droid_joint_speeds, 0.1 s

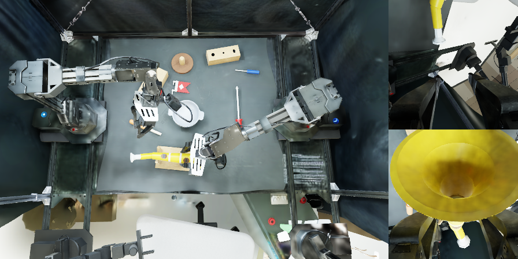R joints 22 17 8 166 -35 41, -177 27 112, -7 52 -85, -98 10 14, 40. L joints 6 3 1 -39 107 -15, -102 170 279, -62 28 -73, -77 -35 53, 38. Camera -266 -8 1058, 21 -1 -98, -1 -100 1

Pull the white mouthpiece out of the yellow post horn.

[0.00, 0.02, 0.04, -0.02, -0.01, 0.02, 1.00, -0.10, 0.00, 0.41, 0.02, -0.39, 0.18, 0.39]
